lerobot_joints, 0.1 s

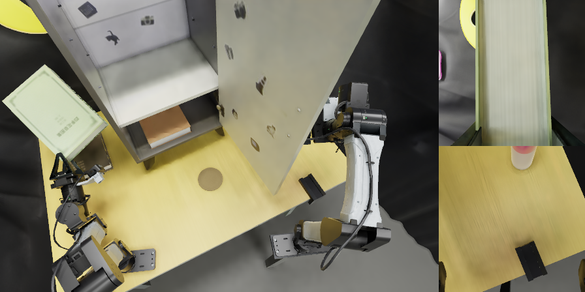R joints -14 77 98 -85 -6 -10, 272 -356 303, 45 0 -89, -3 -100 -2, 98. L joints 34 63 8 79 19 79, 281 433 282, 90 21 39, 39 4 -92, 41. Camera -122 -19 971, 50 -3 -87, -10 -100 -2
{"right_j1.pos": -13.8, "right_j2.pos": 77.1, "right_j3.pos": 98.3, "right_j4.pos": -84.8, "right_j5.pos": -6.4, "right_j6.pos": -10.4, "right_grip.pos": 100, "left_j1.pos": 34.1, "left_j2.pos": 62.7, "left_j3.pos": 8.0, "left_j4.pos": 78.7, "left_j5.pos": 19.3, "left_j6.pos": 78.7, "left_grip.pos": 41}

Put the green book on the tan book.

{"right_j1.pos": -13.8, "right_j2.pos": 77.1, "right_j3.pos": 98.3, "right_j4.pos": -84.8, "right_j5.pos": -6.4, "right_j6.pos": -10.4, "right_grip.pos": 100, "left_j1.pos": 36.1, "left_j2.pos": 69.2, "left_j3.pos": 8.3, "left_j4.pos": 80.1, "left_j5.pos": 18.5, "left_j6.pos": 82.5, "left_grip.pos": 8}
